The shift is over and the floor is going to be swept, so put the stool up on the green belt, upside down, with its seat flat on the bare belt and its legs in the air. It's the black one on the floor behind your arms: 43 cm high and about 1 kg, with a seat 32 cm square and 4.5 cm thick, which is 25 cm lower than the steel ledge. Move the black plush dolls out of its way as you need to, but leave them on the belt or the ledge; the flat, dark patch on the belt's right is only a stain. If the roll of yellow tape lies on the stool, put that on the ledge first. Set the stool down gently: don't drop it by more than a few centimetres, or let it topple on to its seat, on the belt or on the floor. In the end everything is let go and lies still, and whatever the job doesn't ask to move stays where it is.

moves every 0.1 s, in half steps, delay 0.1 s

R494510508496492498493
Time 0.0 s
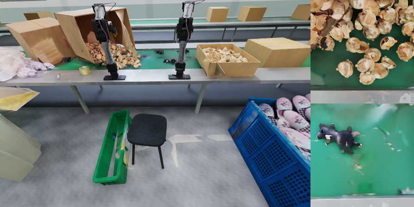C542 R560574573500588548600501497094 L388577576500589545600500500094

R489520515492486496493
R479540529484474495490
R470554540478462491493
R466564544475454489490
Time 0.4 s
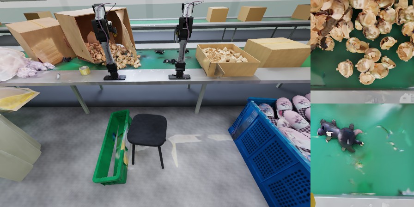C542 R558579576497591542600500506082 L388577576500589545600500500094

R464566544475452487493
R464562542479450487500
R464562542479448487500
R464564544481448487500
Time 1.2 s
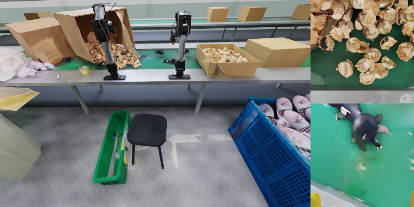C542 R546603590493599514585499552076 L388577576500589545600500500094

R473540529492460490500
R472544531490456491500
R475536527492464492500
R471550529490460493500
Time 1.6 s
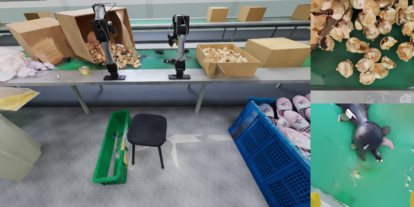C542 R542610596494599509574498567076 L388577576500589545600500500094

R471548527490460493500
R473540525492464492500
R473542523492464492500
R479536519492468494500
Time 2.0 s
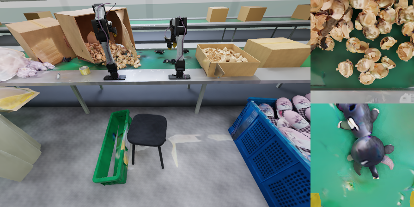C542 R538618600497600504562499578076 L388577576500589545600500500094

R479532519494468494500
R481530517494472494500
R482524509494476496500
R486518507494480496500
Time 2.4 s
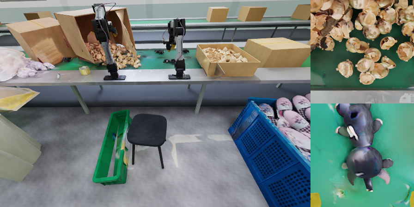C542 R536623603499600502552499585076 L388577576500589545600500500094

R488516505494484496500
R488516505494484496500
R488518503492484496500
R488518501492484498500
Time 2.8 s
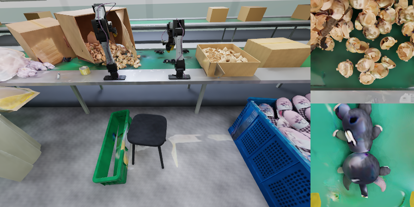C542 R535625605500600502547499588076 L388577576500589545600500500094

R488516501494486498500
R490510497494488498500
R492506494494492498500
R494506494494494498500
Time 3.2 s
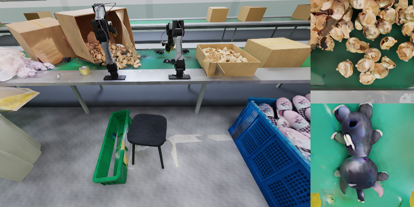C542 R534627606500600501544499590076 L388577576500589545600500500094

R494504492494494498500
R494504492494494498500
R494504492494494500500
R496504492494496500500
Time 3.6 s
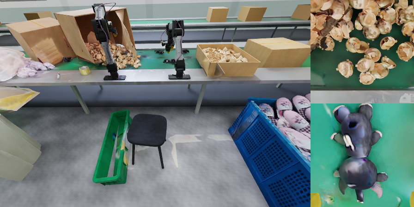C542 R534627606501600501543498590076 L388577576500589545600500500094

R497502490494498500500
R499502490
R500500492
R500500496
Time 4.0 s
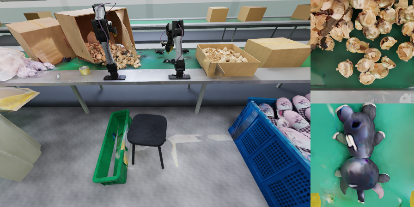C542 R534627606501600499542500591076 L388577576500589545600500500094

hold
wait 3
R496518500
R494538500500498500500
R492566500
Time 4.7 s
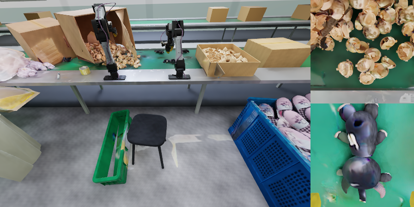C542 R534628605501600499542501591076 L388577576500589545600500500094

R490588501500496500500
R490586507
R491582512504496502500
R493570516508498502500
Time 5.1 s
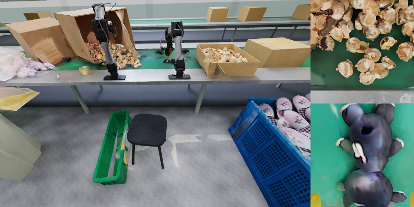C542 R533641603501600495540504592076 L388577576500589545600500500094

R493562514508498502500
R495554510506498502500
R495546510
R496532508
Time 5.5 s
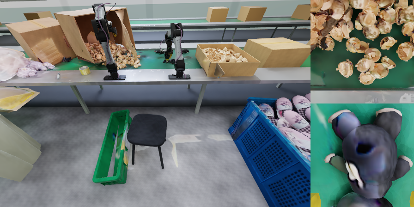C542 R532649604501600497539502592076 L388577576500589545600500500094

R496528504
R496526502
R498530498
R498532498
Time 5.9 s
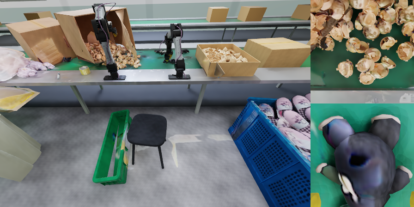C542 R532651605501600498539501592076 L388577576500589545600500500094

R498532496
R498530498
R498524498
R498518498
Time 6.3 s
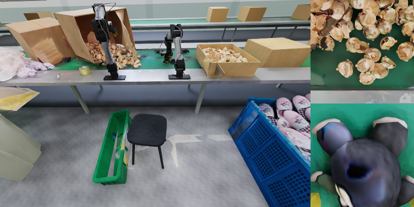C542 R532654605501600498539501592076 L388577576500589545600500500094

R498514496
R500512496
R500512494
R498508496
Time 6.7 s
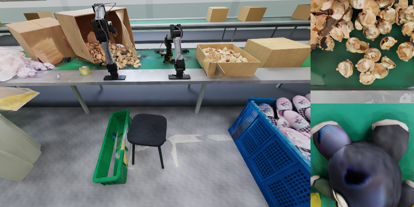C542 R532655605501600498539501592076 L388577576500589545600500500094

R498506498
R498504498
R498504498
R498504498
R498504498
R498504498
R498504498
R498504498
R498504498
R498504498
R498504498500500500460
R498504498500500500460
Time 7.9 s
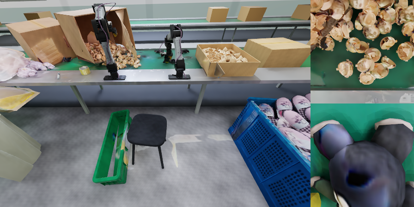C542 R532656606501600500539500592058 L388577576500589545600500500094

R500504492498500500462
R501502490496500500482
R501502490496500500485
R501502490496500500485
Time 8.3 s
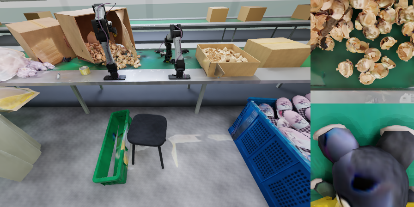C542 R532656606501600500539500592035 L388577576500589545600500500094

R502502492496500500485
R502502492
R499478490
R497454490
R483414481
R469374476
R443374479506502500490
R429386484514504501490
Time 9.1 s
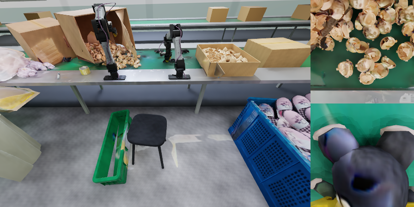C542 R528648600501600493536506593035 L388577576500589545600500500094

R423418476514506501490
R449446483510508501490
R451460480508510502490
R447462481510512501490
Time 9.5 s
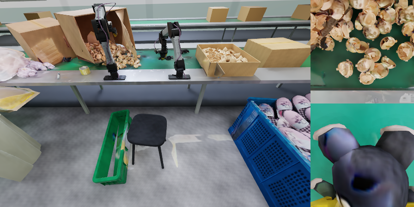C542 R516643594502600493534506594035 L388577576500589545600500500094

R435460477512512501490
R441456487514508501490
R439456489514510503490
R441456489514512503490
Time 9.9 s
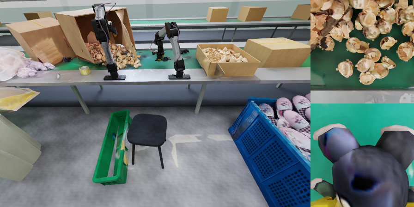C542 R506643588503600492534506594035 L388577576500589545600500500094

R431458481514512503490
R443458489514510503490
R441464487514510505490
R439468487514510505490
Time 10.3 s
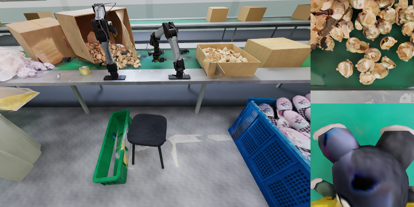C542 R496643582504600493534506594035 L388577576500589545600500500094

R429474482514510505490
R440472493514508505490
R452494504514510507490
R469514516514512507490
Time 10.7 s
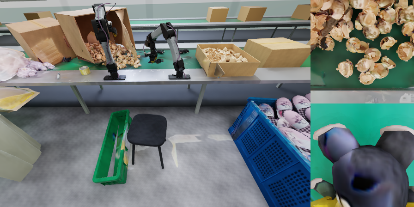C542 R488644576504600493534505594035 L388577576500589545600500500094

R473526521514512507490
R475526521512510505490
R471524524512506505490
R475520525512506505490
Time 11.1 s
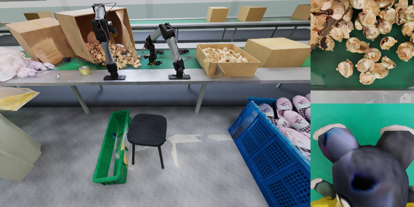C542 R486650575504600494537505593035 L388577576500589545600500500094

R481514525512506505490
R485510525512506505490
R485508527512506505490
R483502527512504505490
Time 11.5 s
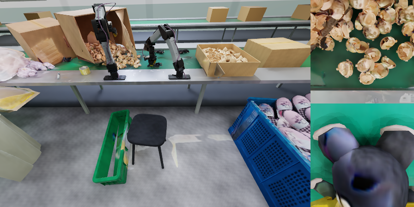C542 R486654575503600494537504593035 L388577576500589545600500500094

R483502527512504505490
R485504525510504503490
R485504523510504503490
R487500523510504503490
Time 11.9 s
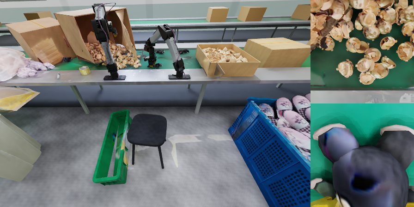C542 R485655575503600495537504593035 L388577576500589545600500500094

R487498523510504503490
R487498523510504503490
R487496523510504503490
R487496523510504503538
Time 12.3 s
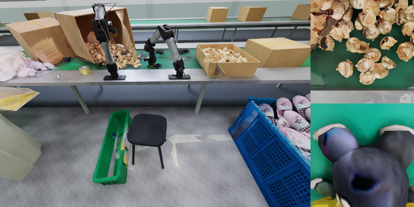C542 R485655575503600495537504593035 L388577576500589545600500500094

R487496523510504503538
R489496521508504502526
R495496520508504502500
R497496520506504502500
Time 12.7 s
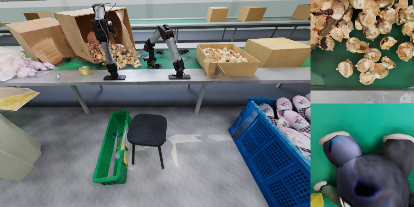C542 R484655576501600496538503593071 L388577576500589545600500500094

R497496518506502500500
R499496514
R499496510
R500496504
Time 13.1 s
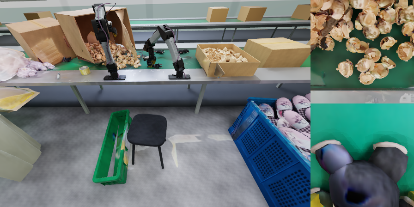C542 R483656577501600499538501592071 L388577576500589545600500500094

R500496500
R500496500
R500496500
R500496500
R502496498
R502498496
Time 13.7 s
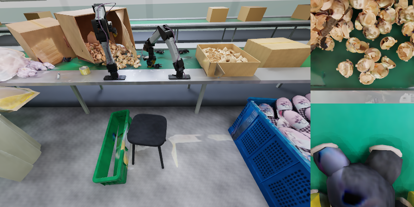C542 R483655578501600499538500592071 L388577576500589545600500500094

R502498496
R502498496
R504498498
R502498498
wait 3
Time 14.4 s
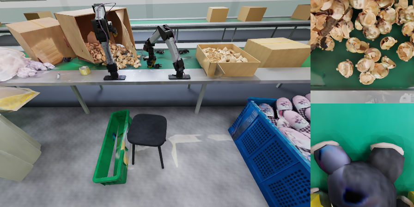C542 R483655577502600498538501592071 L388577576500589545600500500094

hold
R500486500
R500476500
R500442500
R498412502
R497382484512490503508
R498362462522478503508
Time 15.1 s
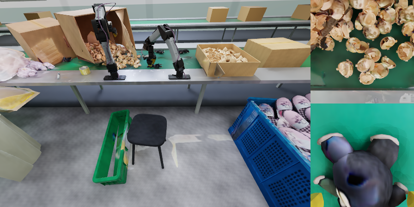C542 R483648578502600498538501592074 L388577576500589545600500500094

R503386434522472499512
R502424412514468493508
R505464404507470488500
R511488431503478488500
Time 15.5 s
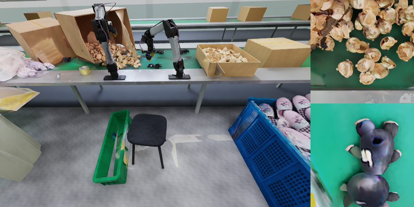C542 R482632567501600509525491596085 L388577576500589545600500500094

R513490435503480490508
R509484431506478492508
R508482415506474492505
R505484432506478496500
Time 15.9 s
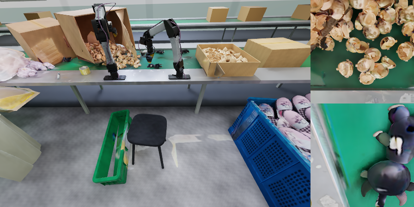C542 R483631555505599510513490599093 L388577576500589545600500500094

R507488434506480496500
R509494431506480494500
R510496415506476492500
R507496432504482496500
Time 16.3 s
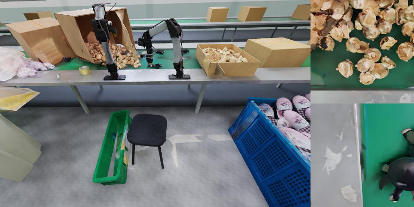C542 R483630543507599512500488599093 L388577576500589545600500500094

R511496433506482496500
R513500433506482496500
R514502417508476496500
R511500435506480498500
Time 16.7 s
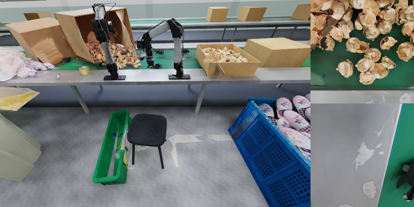C542 R483631531508599515487487598093 L388577576500589545600500500094

R511500437506482500500
R511502435508480500500
R514506419508476500500
R511504437506480500500
